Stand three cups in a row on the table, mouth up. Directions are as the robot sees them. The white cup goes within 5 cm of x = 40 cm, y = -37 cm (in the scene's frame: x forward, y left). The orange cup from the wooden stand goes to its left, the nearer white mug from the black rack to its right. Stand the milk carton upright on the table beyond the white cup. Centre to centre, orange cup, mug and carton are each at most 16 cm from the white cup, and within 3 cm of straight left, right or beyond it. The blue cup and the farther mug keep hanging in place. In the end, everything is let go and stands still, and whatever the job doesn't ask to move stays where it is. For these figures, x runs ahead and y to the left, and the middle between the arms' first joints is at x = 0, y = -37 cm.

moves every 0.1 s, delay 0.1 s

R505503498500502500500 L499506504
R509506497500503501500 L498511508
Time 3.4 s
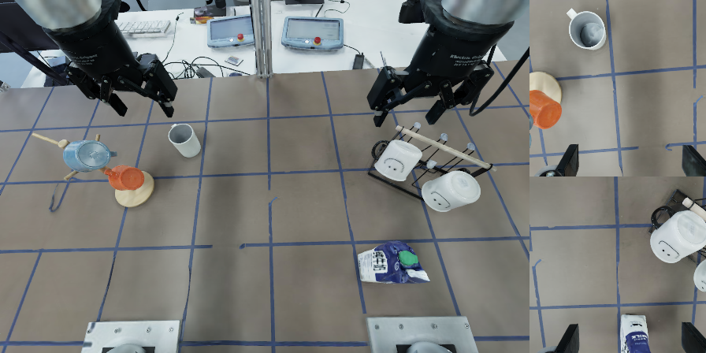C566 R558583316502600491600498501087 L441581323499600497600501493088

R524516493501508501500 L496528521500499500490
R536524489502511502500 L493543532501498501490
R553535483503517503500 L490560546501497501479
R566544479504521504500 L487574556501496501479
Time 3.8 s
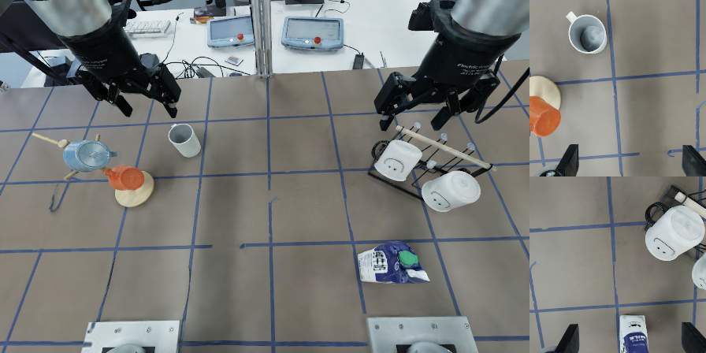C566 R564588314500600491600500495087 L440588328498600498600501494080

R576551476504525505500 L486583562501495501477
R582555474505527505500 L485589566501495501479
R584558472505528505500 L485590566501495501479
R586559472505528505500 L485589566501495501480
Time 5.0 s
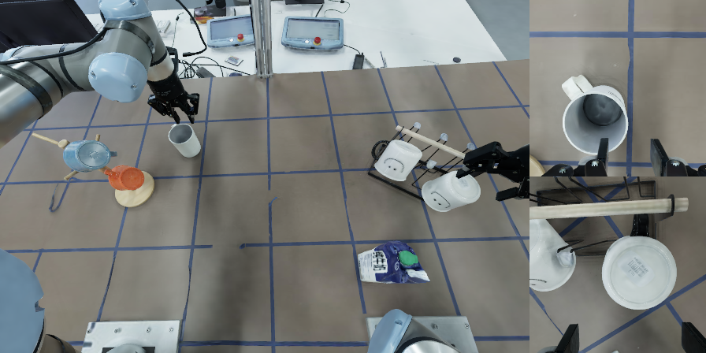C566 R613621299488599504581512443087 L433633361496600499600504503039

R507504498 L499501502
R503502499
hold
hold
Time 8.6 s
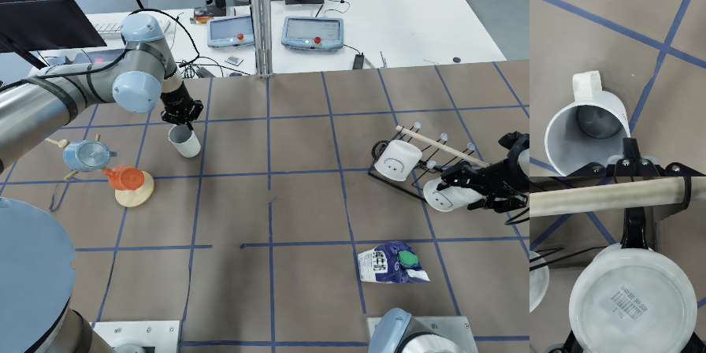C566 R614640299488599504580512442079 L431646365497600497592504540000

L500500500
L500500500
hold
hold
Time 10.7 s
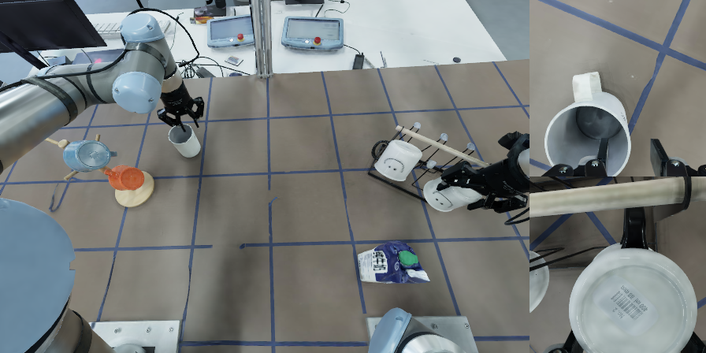C566 R614640299488599504580512442079 L431648365497600498592504540040

L500533500
L500524499
L500517499
L500511499500500500460
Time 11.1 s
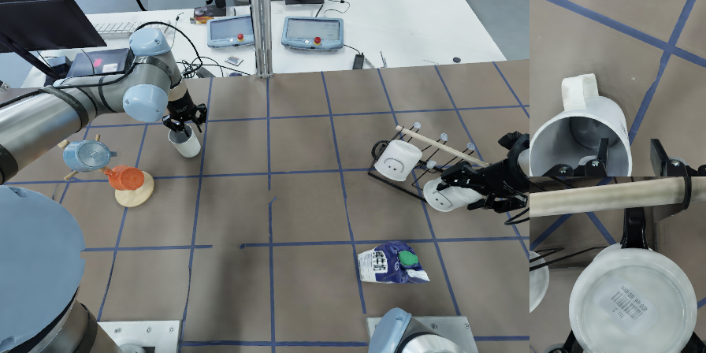C566 R614640299488599504580512442079 L431654365496600498592504540040

L500508500500500500460
L500506500500500500460
L500504500
L500504499500500500475
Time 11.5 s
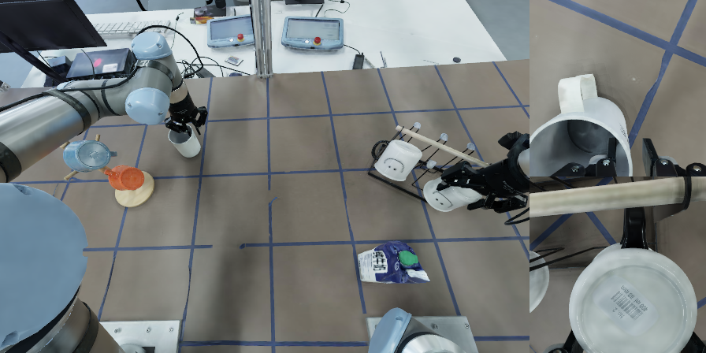C566 R614640299488599504580512442079 L431655365496600498592504540010

L500503499499500500490
L501497499499500500495
L501491499499500500495
L500479499499500500495
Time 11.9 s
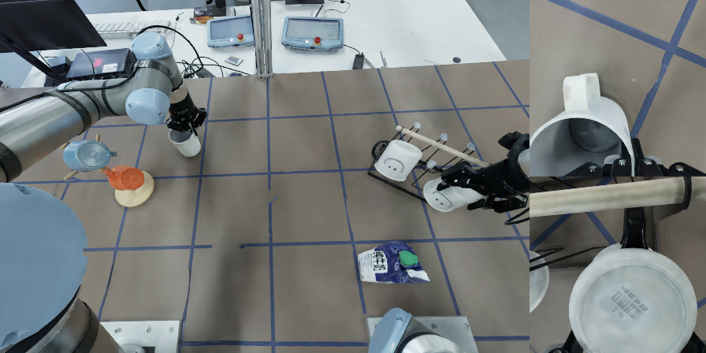C566 R614640299488599504580512442079 L431655365496600498592504540005

L500467500
L500464501
L500466501
L500476501
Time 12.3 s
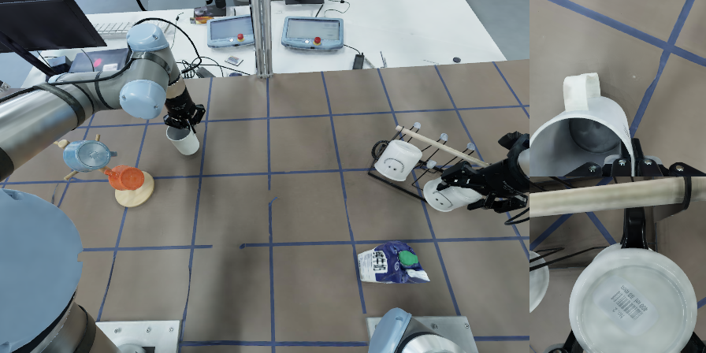C566 R614640299488599504580512442079 L431649365496600497592504540005

L500484501
L500490501
L500493501
L500496501
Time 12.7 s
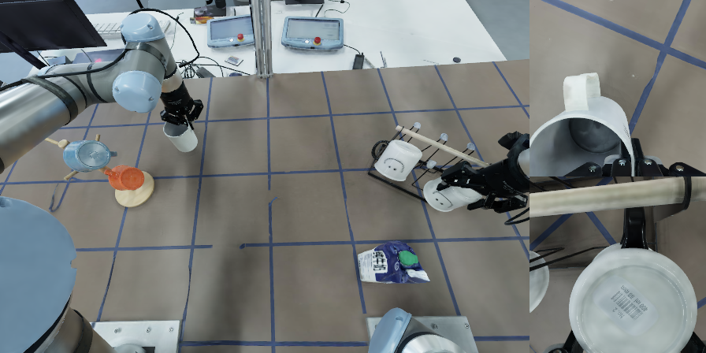C566 R614640299488599504580512442079 L431646365496600497592504540005

L500498501
hold
hold
hold
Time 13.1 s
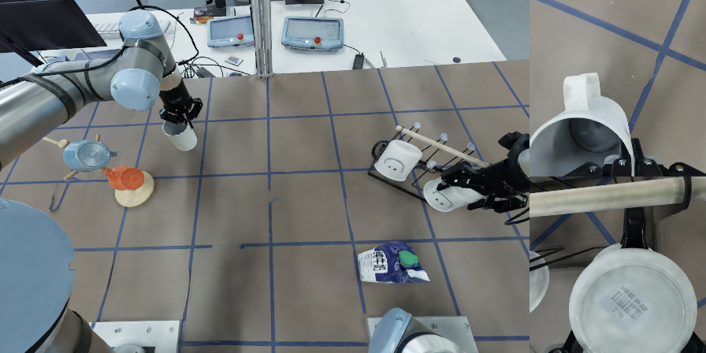C566 R614640299488599504581512442079 L431645365496600498592504540005

hold
R501500500501495500490 L504501495500502500495
R502500499502490500490 L508501491500504500495
R505500499503476499490 L520501477500510500495
R508501498505465499490 L530500465500516500495
R510500498506454499490 L544500449500524500495
R512499498507447498490 L555499436500530500495
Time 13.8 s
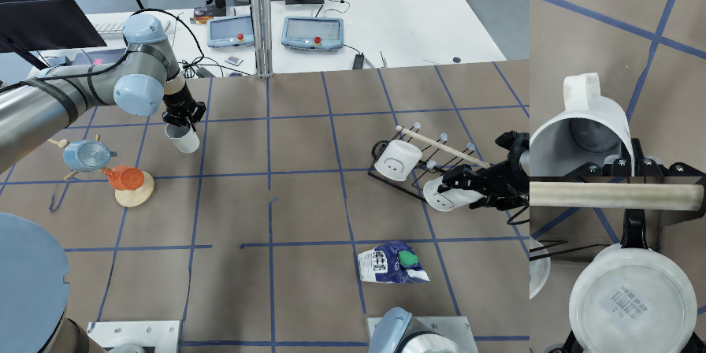C566 R615640299488599504591513460079 L436645360496600498595504531005

R513498499508443498490 L563499426500536500495
R514497500508442498490 L568499420500539500495
R513494501507448498490 L570499417500541500495
R512491501506454498490 L571499415500542500495
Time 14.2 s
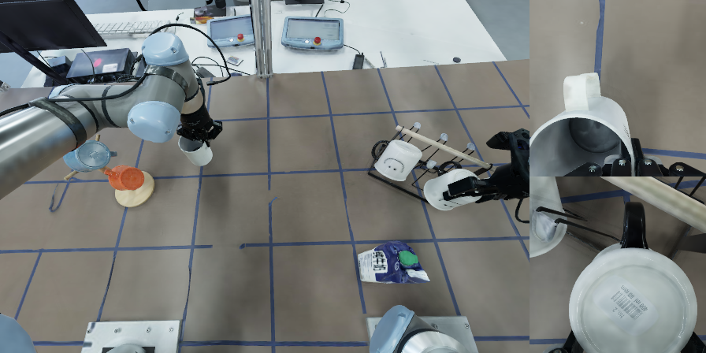C566 R618639299488599504599512507079 L452644342496600500600504502005

R508477501504467499490 L572499414500543500495
R505464501502479499490 L572499414500543499495
R503452501501488500490 L572499414500543499495
R502444501501494500490 L572499413499543499495
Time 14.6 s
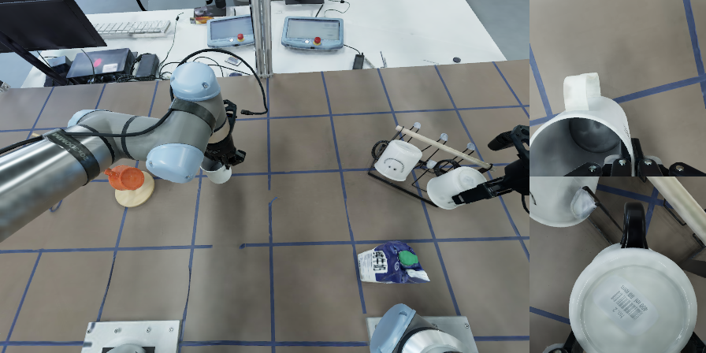C566 R620634299487599504594511533079 L469644322496600501594504467005

R501439500 L571499414499542500495
R500435500 L570499415500541500495
R490434501503497504490 L564501423500537500495
R481434502506494509490 L558503430500533500495
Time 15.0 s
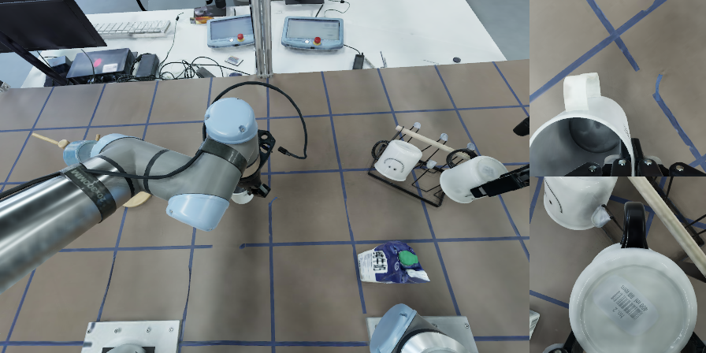C566 R620619299487599504593511535079 L486643302497600502577504436005

R461443504512487519490 L546515445500526500495
R445451505518480528490 L535526457500519500495
R430458507524474537490 L523531472500513500495
R420462508528470543490 L514534482499507500495
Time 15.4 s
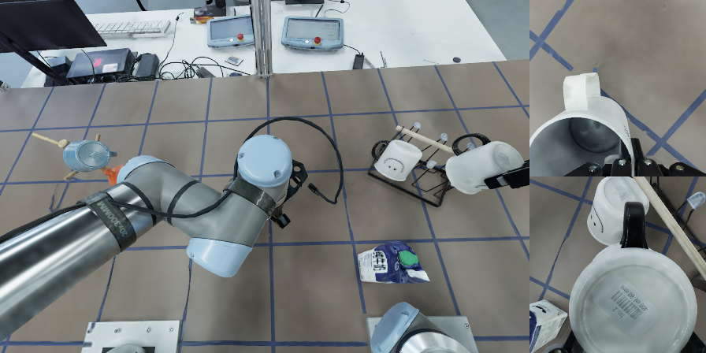C566 R610606300469594511585522548079 L497647290498600503562504422005

R416464509531468547490 L507530490499504500495
R415464509532467550490 L503526494
R416465509533467551490 L501518496
R417465509533467552490 L501512497
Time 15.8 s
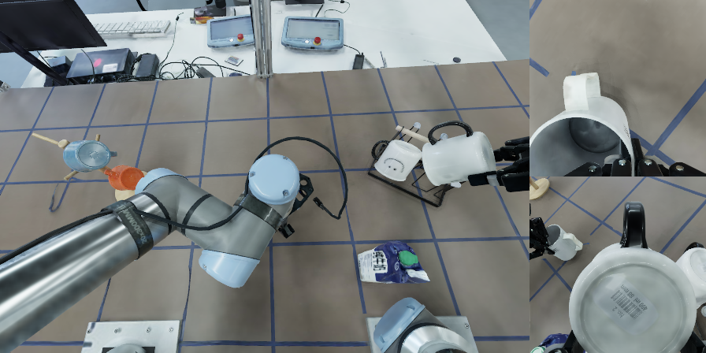C566 R589599301431570516554536576079 L499653288498600503560504420005

R417465509533467552490 L500507498500500500532
R417465509533467552490 L500504498500500500532
R419466508531469549490 L500503498500500500532
R422468508529470547490 L500502498500500500532
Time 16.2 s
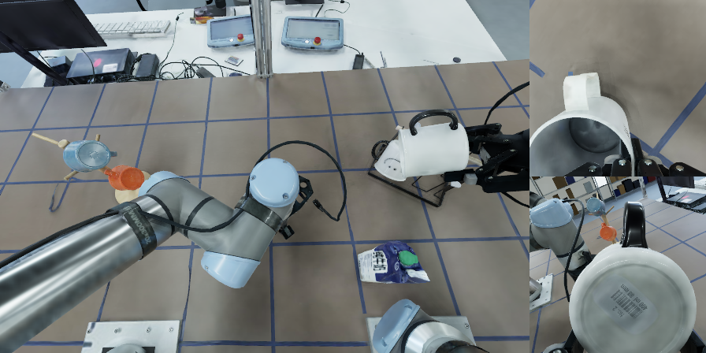C566 R569591303405531505514528595079 L499655288498600503560504420017

R431472507525474541490 L500494498499500500520
R439476506521478535490 L500487499
R454482505516484526490 L500465499
R465486504511488519490 L501443501500500499500
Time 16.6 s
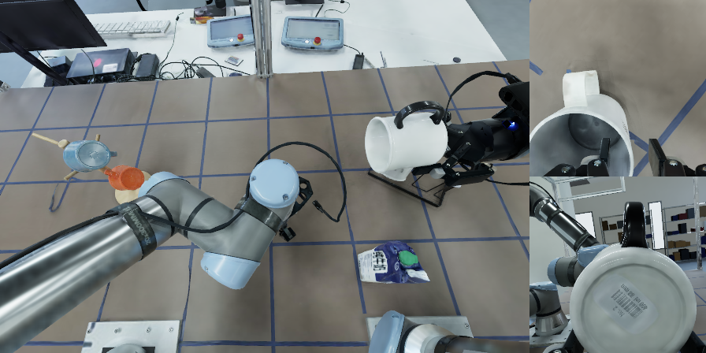C566 R552584304401498486486508599079 L499653287498600502560503420037

R478491502507493512490 L510424502506503489500
R487495501504496507490 L518410502511505478500
R493497501502498504490 L528401502518509463500
R496499500 L536395502523511452500
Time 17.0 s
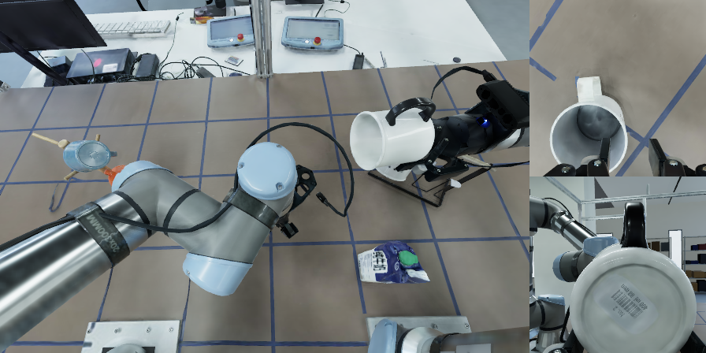C566 R547582305402490481480500598079 L502635287509599508558501419037

L540393502527513444500
L542391501529514440500
L542392500530515439500
L541392499531515439500
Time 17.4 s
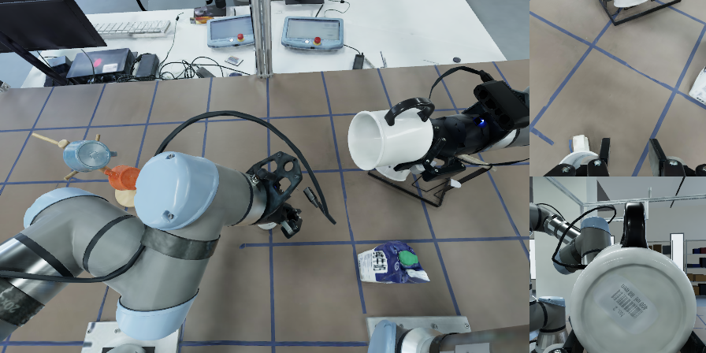C566 R547582305403489480480500598079 L512611289554580524548494413037

L537399498529514444500
L533405496527513448500
L527419495522511456500
L523430494519510462500
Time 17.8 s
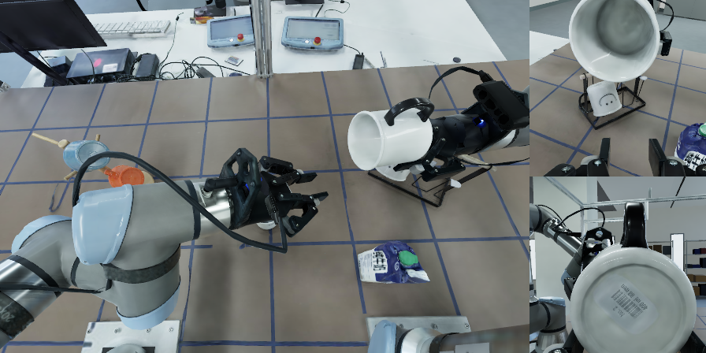C566 R547582305403489480480500598079 L522586289586539532536496407037

L517448494514508471500
L513462496511506479500
L508476497507504487500
L505486499504502492500
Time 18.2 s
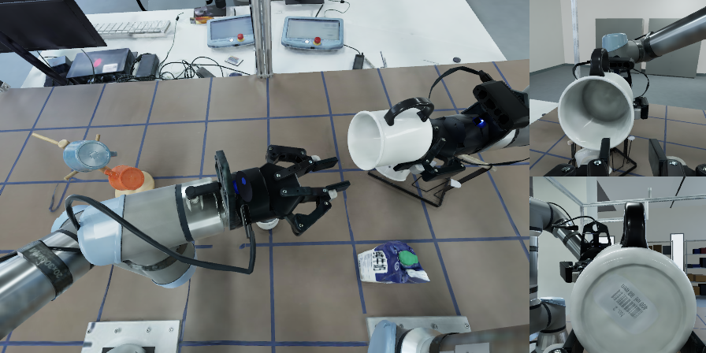C566 R547582305403489480480500598079 L526575288594515529530499405037

L502492500502501496500
L501495500
L501497500
L500498500
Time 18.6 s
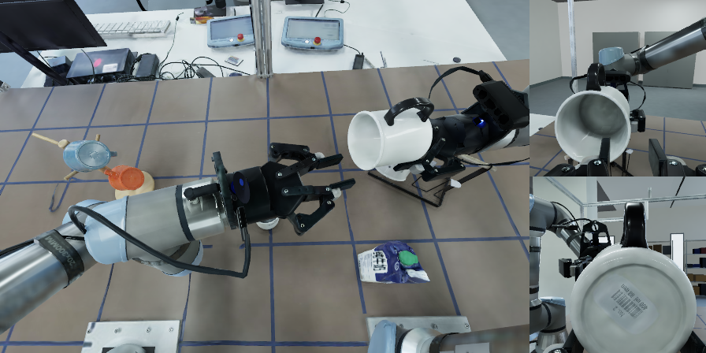C566 R547582305403489480480500598079 L527573288595511529529499404037

hold
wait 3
L507501502
L513502503
L528504507500501500500
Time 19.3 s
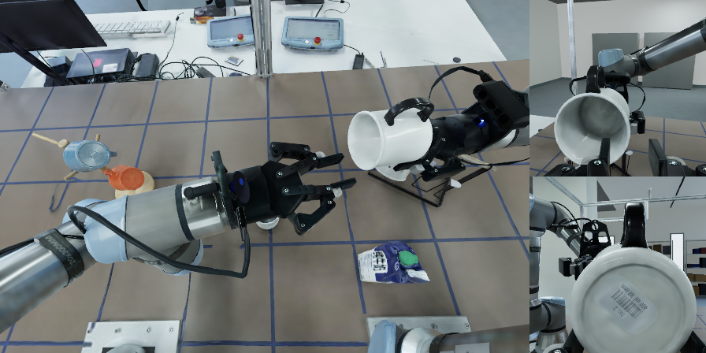C566 R547582305403489480480500598079 L527572288595511529529500404037

L540506510
L547507512
L550507513
L544506511
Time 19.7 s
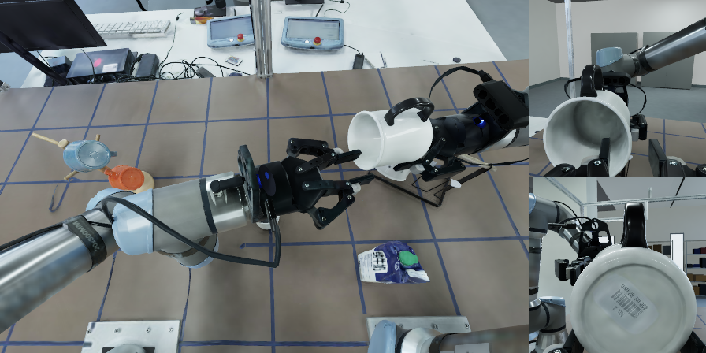C566 R547582305403489480480500598079 L537574291595511528528500404037

L537505509
L525503506
L516502504
L509501502500500500463
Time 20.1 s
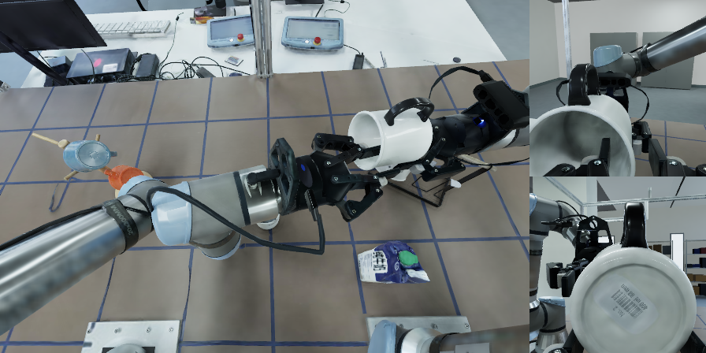C566 R547582305403489480480500598079 L545575293595511528528500404037

L505501501500500500463
L503501501500500500463
L502501501
L501501500500500500477
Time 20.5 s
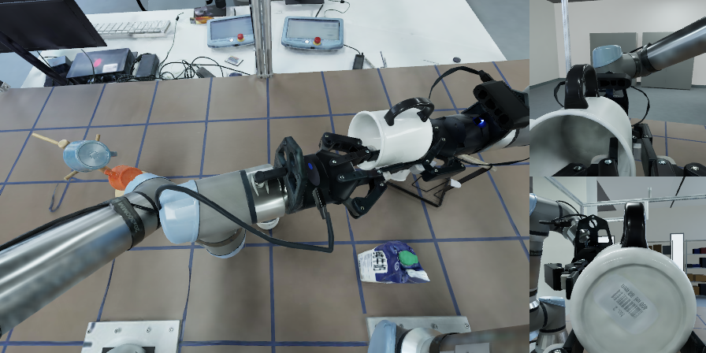C566 R547582305403489480480500598079 L546575293595510528528500404008

L500501499500500500493
R500500501500500500460 L500501499500500500494
R500500500500500500460 L500501499500500500494
R500500500500500500509 L500501499500500500494
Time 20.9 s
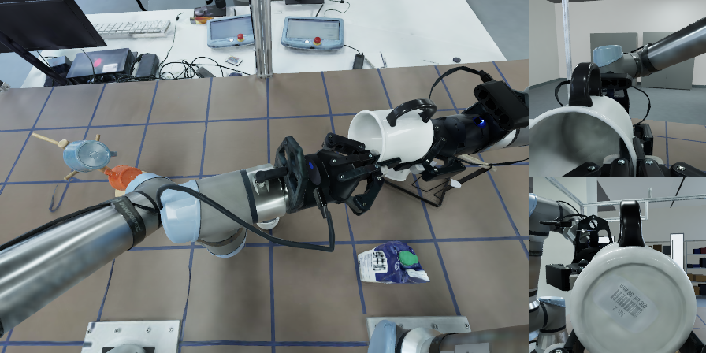C566 R547582305403489480480500598078 L546575293595510528528500404006

R500501500500500500509
R502507501500500500509
R503513501500500500509
R512519503500500500509
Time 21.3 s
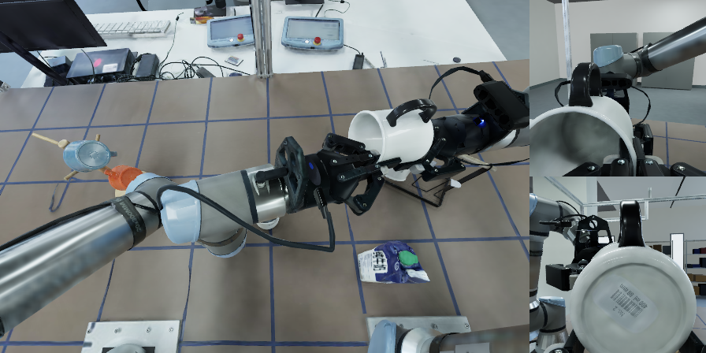C566 R547582305403489480480500598088 L546575293595510528528500404006

R522523505
R539522508500499499500
R553520510
R569515512503496489500 L500505499500501503494
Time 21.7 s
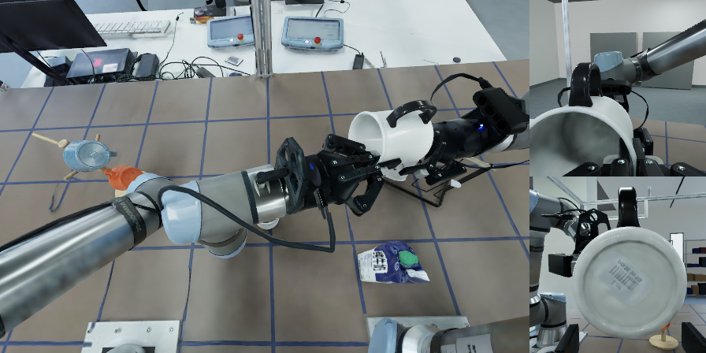C566 R553587306403489480480500598087 L546575293595511528528500404006

R580510512505492481500 L500510499499501506494
R586506511508489474500 L501526497498501514494
R589503510509488469500 L502541495497501522494
R581502509509488470500 L503562493496502533494
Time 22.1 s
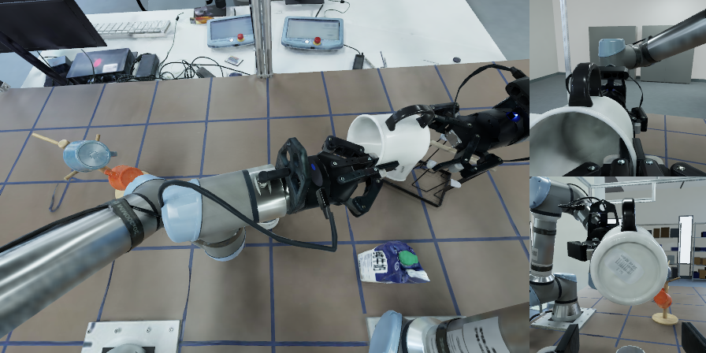C566 R571589309404505473473499596087 L546579293595518527528500404006

R573501508508490472500 L504578490494503542494
R556501507506492478500 L499593488493504552494
R543501505504494483500 L494603485492504558494
R528501504503496489500 L481605485492505563494
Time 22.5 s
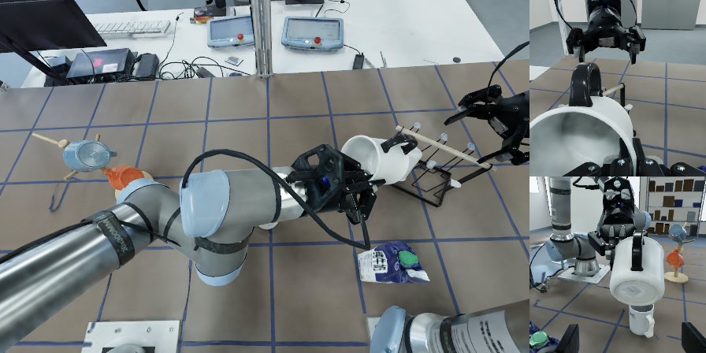C566 R588589310410527466465499594087 L547599292582552524526504403006

R517501502501498494500 L469605484491505566494
R509501502501499497500 L453598485491506567494
R505501501 L440592487491506568494
R503502501 L439587490492505560494
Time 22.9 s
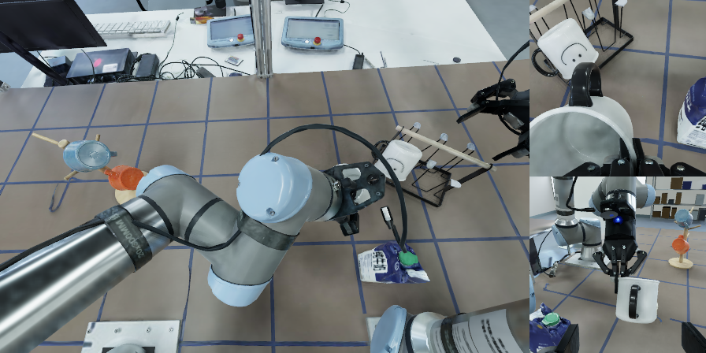C566 R591589311412532465463500593087 L540625288544589516519508402006

R502502501 L441582492493505552494
R502502501 L456576495495504537494
L470570497497503525494
L482558498498502514494
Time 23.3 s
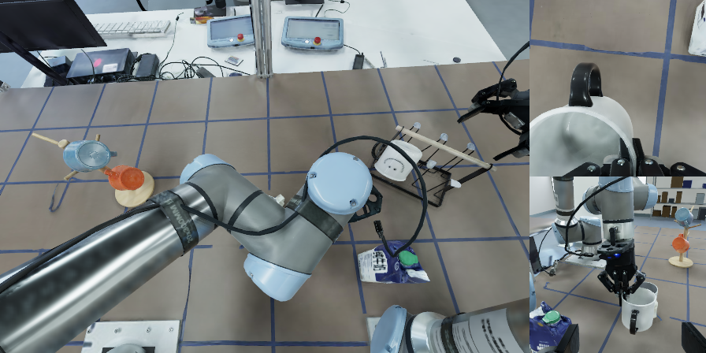C566 R592590311412533465463500593087 L527644287505599509511509401006

L491547499499501508494
L495536499499500504494
L498528500
L499519500
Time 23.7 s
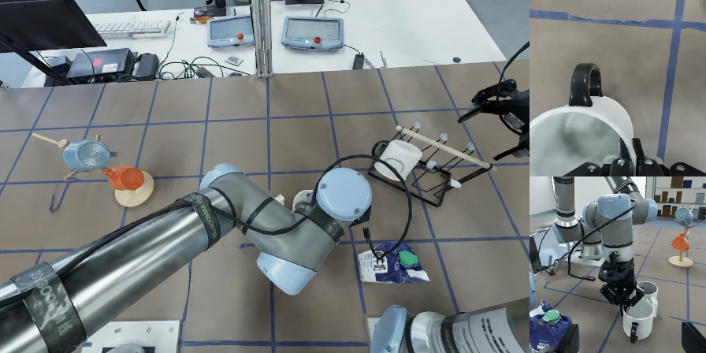C566 R592590311412533465463500593087 L525655286499600508510508401006

L500512500
L500507500
L500503500
hold
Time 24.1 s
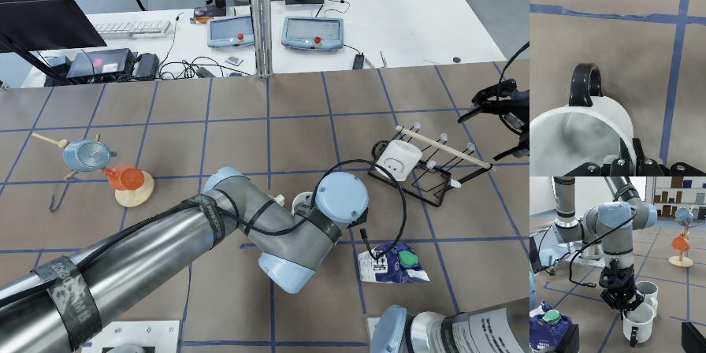C566 R592590311412533465463500593087 L525658286499600508510508401006

hold
hold
hold
L500499500500500500531
L500499500500500500531
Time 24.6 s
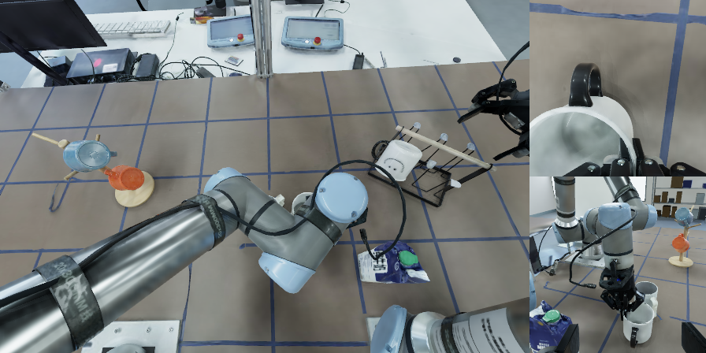C566 R592590311412533465463500593087 L524658286499600508510508401006

L500499500500500500531
L500499500500500500531
L500492500500500500519
L501486500
